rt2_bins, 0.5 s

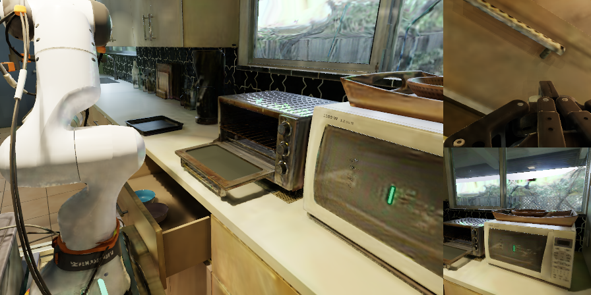R 56 538 194, 56 7 -83, -50 82 -27, 1. Camera 20 -596 685, 42 84 -34, 90 -44 0

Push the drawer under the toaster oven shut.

0 170 123 113 106 109 156 251
